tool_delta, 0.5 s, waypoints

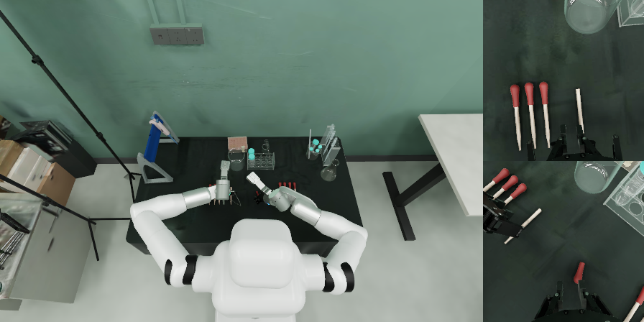R 73 1210 539, -31 83 46, 72 -11 69, 22. L -90 1223 558, 0 93 36, 100 -1 1, 15. Camera 1283, -1 85 53, 100 1 0

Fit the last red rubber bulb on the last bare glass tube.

R497506506495484522499 L499521502500498500501
